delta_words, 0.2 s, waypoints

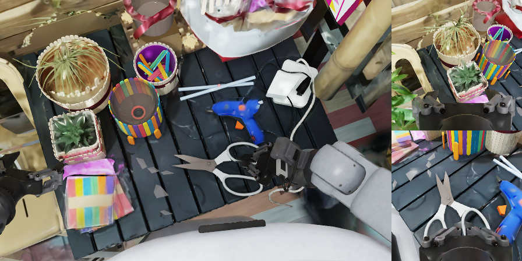R 99 1146 211, -55 81 22, 37 0 93, 6. L -296 947 181, 13 81 58, 98 -4 -17, 90. Camera 1160, 0 97 24, 100 0 0

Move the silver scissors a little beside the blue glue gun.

R left 2 down 2 tipaway 0 open 14
